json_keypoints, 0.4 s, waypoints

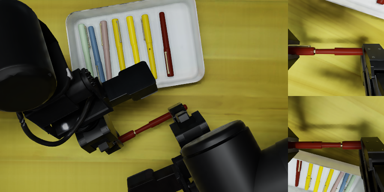R 277 -53 80, 42 21 -88, 78 41 47, 12. L 224 72 76, -40 -25 -88, -79 -40 47, 17. Camera 300 2 698, 2 2 -100, 0 -100 -2
{"right": {"points": [226.4, -78.4, 185.6, 264.8, -59.8, 72.4, 289.5, -46.8, 87.3]}, "left": {"points": [272.0, 102.3, 181.6, 209.2, 64.9, 84.7, 238.1, 79.4, 67.3]}}

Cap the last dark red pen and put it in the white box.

{"right": {"points": [226.5, -78.4, 185.7, 269.4, -57.4, 75.2, 285.0, -49.2, 84.6]}, "left": {"points": [273.2, 95.9, 179.3, 216.9, 61.8, 78.5, 232.7, 69.7, 69.0]}}
